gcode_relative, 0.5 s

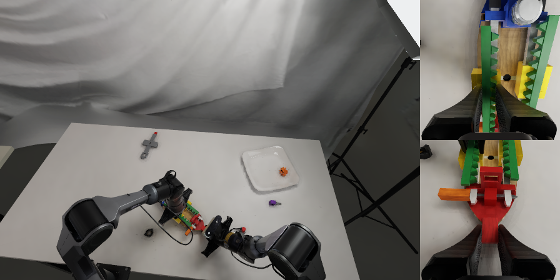R 209 -22 26, 40 64 -66, 85 -52 1, 18. L 252 96 60, 1 1 -100, 85 -52 0, 16. Camera -70 -37 919, 64 3 -77, 9 -100 3

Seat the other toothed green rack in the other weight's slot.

T1 G91 G1 X0.0 Y0.0 Z0.0 A0.0 B0.0 C0.0 S4.2
T2 G91 G1 X-1.7 Y-2.5 Z3.0 A0.0 B0.0 C0.0 S0.0
